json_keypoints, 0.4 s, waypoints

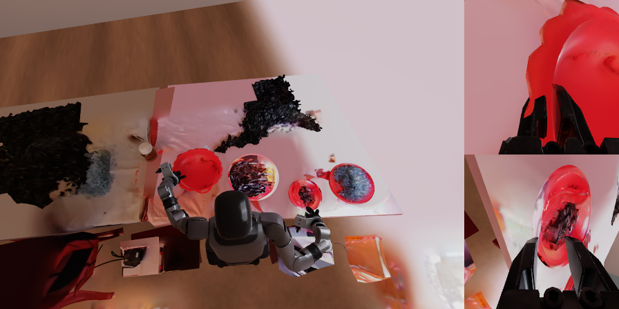R 100 -353 55, 74 2 -68, 67 -16 72, 26. L 353 275 51, 71 -16 -69, 14 -92 36, 6. Camera -194 7 1223, 47 -2 -88, -7 -100 -2
{"right": {"points": [11.4, -355.0, 136.2, 84.2, -348.8, 38.2, 115.3, -356.3, 71.9]}, "left": {"points": [267.7, 294.1, 133.2, 354.8, 263.1, 55.6, 351.2, 287.2, 46.2]}}

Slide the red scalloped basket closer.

{"right": {"points": [3.9, -358.3, 129.0, 77.7, -355.8, 31.5, 109.0, -360.4, 66.5]}, "left": {"points": [276.5, 285.3, 130.2, 363.6, 255.3, 52.7, 360.9, 273.6, 45.1]}}
